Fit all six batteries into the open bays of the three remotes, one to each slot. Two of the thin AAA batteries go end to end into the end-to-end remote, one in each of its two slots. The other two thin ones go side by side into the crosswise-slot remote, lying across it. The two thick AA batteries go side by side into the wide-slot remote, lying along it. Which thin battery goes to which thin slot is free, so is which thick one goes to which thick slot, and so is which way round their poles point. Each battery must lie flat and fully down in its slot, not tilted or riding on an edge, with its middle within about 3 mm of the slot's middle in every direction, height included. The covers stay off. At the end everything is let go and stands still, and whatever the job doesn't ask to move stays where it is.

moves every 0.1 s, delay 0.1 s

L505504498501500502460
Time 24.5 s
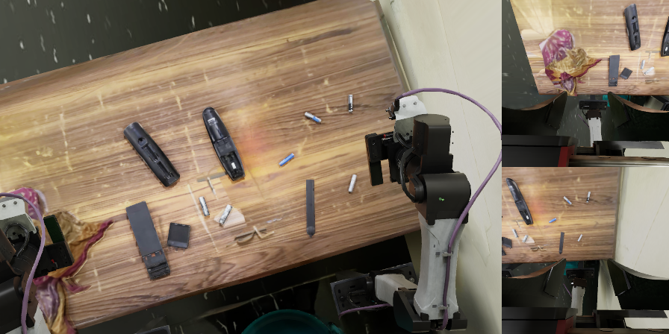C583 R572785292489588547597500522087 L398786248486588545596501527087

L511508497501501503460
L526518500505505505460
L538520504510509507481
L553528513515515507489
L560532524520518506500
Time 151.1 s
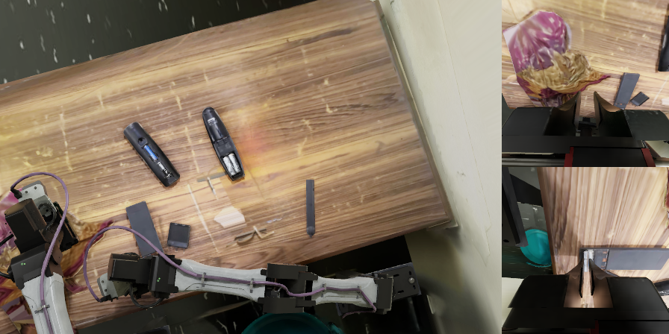C583 R442854232465593487464499593010 L394829257482591537591500543027

hold
R502500499
R502500499
R502500499
R502500499
R502500499
R502500499
R502500499
R502500499
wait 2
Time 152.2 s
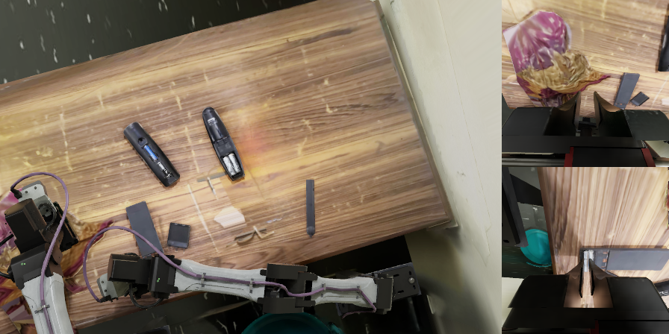C583 R442854232465593487464499593010 L394829257482591537591500543027

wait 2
R500500500500500500514
R500500500500500500507
R500500500500500500505
hold
R498485501500500503500
R496470501501500507500
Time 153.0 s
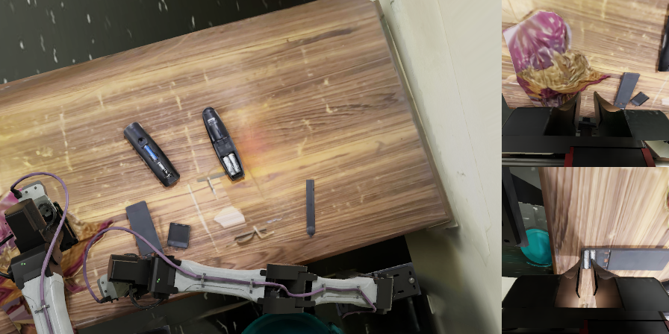C583 R442854232465593487463500593016 L394829257482591537591500543027

R494453501501500510500
R493436501502500514500
R495431501502500515500
R497433500501500514500
R505445500501500510512
R513460499500500506512
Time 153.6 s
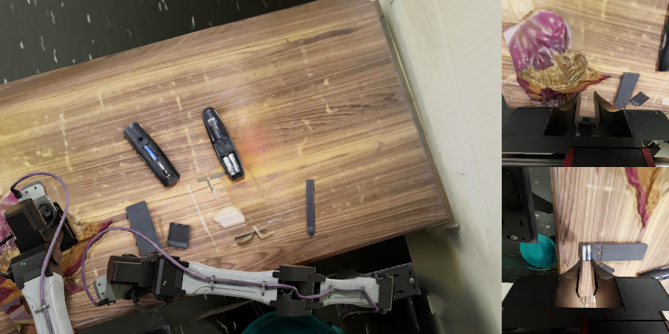C583 R440840232456589488464495593018 L394829257482591537591500543027

R523469498500500503508
R527470498500500502500
R526468498
R523467499500500504500
R516474500500500504500
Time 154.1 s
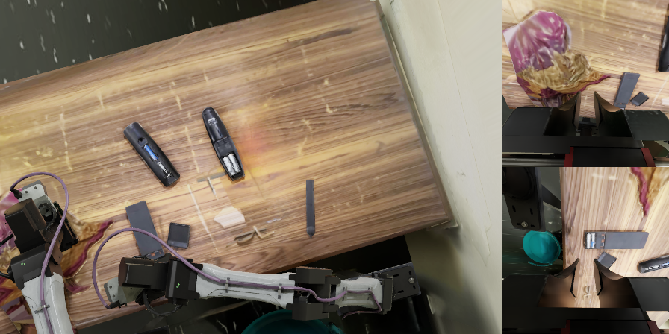C583 R449835231458590488464496593028 L394829257482591537591500543027

R509481500500500503500
R505490501
R502495501
R502494501
R501493501
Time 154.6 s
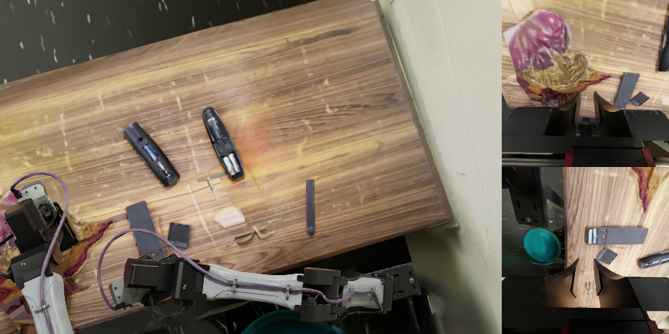C583 R451833231458590488464496593028 L394829257482591537591500543027

R501493501
R501493501
R501493501
R501492501
R501493501
R499491501
R499490501500500503500
R499489501500500503500
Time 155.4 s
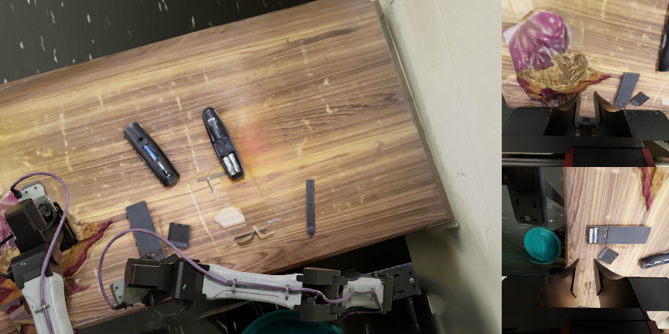C583 R452834231459590488464496593028 L394829257482591537591500543027

R498489501500500503500
R498489501500500503500
R498489501500500503500
R498489501500500503500
R498489501500500503500
R499490501500500503500
R498490501500500503500
R499490501500500503500
R499490501500500503500
R499490501500500503500
R498490501500500503500
R499490501500500503500
R499490501
R499491501
R499492500
R499492500
R498493500
R499493501
R499493501
R499493501
R499493500
R498493500
R498494500
R499496500
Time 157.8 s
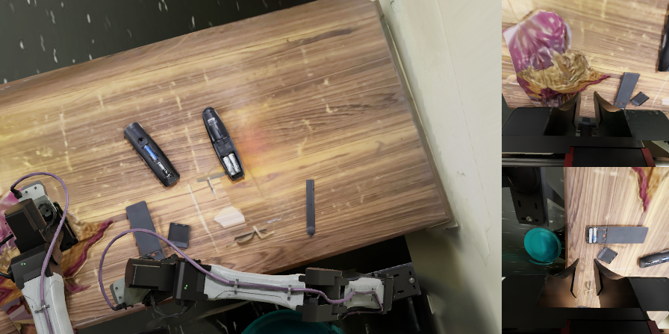C583 R452832231457590488464495593028 L394829257482591537591500542027

R499498500
R499498500
R499498500
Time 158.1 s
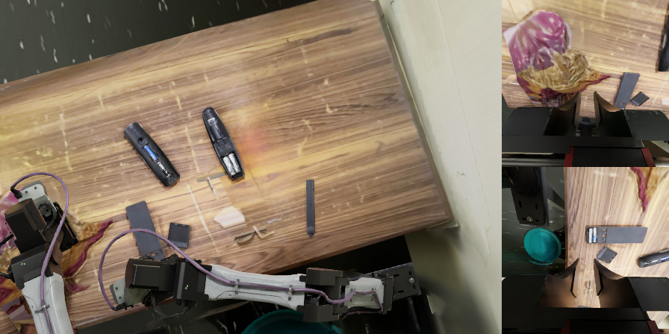C583 R452832231457590488464495593028 L394829257482591537591500542027

done
